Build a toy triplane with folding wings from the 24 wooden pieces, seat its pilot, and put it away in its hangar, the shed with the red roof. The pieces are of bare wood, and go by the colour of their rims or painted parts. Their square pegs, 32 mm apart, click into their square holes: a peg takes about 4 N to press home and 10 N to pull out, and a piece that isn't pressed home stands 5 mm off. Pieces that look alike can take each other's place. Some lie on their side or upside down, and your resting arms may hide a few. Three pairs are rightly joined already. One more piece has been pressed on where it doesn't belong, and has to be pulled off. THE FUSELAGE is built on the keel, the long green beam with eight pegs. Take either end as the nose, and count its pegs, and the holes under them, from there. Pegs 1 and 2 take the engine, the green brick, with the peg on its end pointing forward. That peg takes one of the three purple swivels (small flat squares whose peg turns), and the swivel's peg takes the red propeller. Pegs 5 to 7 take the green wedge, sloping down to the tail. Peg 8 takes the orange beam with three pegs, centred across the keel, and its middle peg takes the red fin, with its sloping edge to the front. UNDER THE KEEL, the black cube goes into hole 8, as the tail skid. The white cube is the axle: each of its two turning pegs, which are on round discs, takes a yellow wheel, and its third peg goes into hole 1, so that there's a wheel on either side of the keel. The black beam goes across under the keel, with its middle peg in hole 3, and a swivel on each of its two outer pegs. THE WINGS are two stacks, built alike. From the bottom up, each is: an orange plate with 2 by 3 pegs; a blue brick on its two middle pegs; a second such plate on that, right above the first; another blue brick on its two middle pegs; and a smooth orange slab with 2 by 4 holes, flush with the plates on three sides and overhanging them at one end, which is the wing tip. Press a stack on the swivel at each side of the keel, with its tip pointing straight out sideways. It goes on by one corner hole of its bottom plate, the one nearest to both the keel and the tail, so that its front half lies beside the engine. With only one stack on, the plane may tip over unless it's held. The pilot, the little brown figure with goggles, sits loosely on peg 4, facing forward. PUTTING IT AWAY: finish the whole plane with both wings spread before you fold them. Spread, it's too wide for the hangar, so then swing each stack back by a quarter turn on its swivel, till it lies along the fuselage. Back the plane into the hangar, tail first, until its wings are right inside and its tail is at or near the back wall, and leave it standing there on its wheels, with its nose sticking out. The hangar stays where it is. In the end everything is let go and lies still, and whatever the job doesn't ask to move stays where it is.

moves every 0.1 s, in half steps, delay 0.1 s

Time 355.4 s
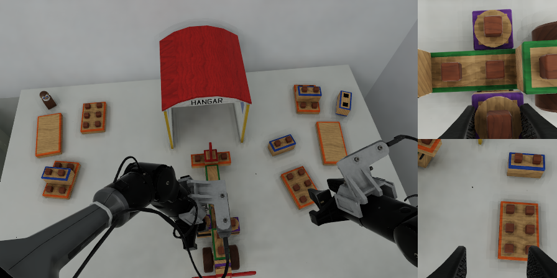C559 R552651307472576559590501543042 L494676299535594498508495400030

L494520499
L494514499
L494510501
L494508501
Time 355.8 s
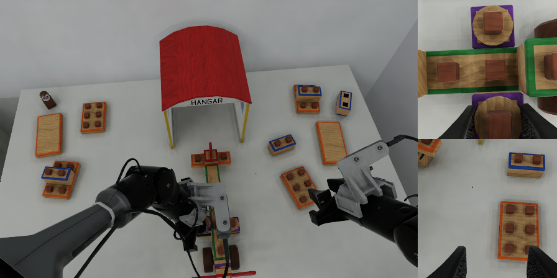C559 R552651307472576559590501543042 L494678299535594498508495400030

L494506499
L494506499
L494506499
L494504501
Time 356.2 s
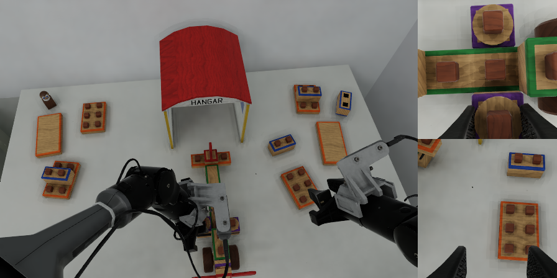C559 R552651307472576559590501543042 L493679299535594498508495400030

L496502502
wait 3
L500506500
L500510500
L500512498
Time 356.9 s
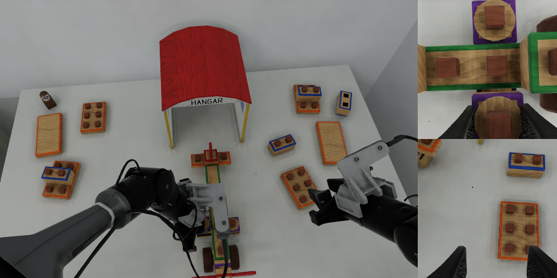C559 R552651307472576559590501543042 L493680299534594498509495401030

L500510498
L502508498
L502506498
L502506498
